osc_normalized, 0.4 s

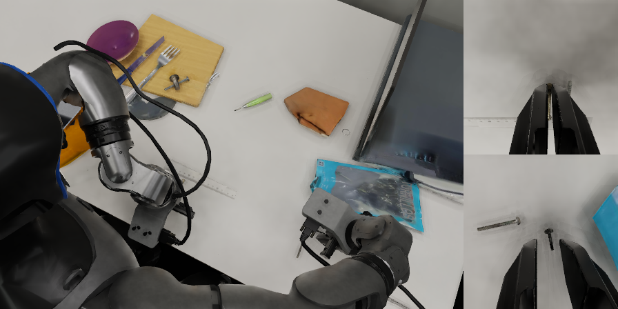R 264 -256 22, -3 38 -93, 100 4 -2, 18. L 154 -3 13, 13 4 -99, -21 98 1, 3. Camera 68 -202 756, 28 21 -94, 60 -80 0

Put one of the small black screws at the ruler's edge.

[0.001, -0.001, -0.033, 0.001, 0.003, 0.003, 0.58, 0.000, 0.000, 0.000, 0.000, 0.000, 0.000, 1.00]
